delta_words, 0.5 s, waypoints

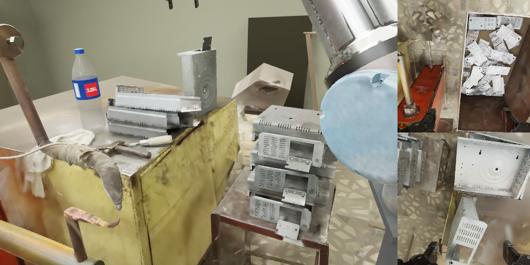R -50 -30 1055, 7 95 30, -97 0 24, 88. L -197 -139 -83, -45 88 16, -33 0 -94, 88. Camera 392, -2 39 92, 100 4 0

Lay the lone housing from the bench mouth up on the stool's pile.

R right 7 down 117 away 93 tipaway 4 cw 19 tipright 2
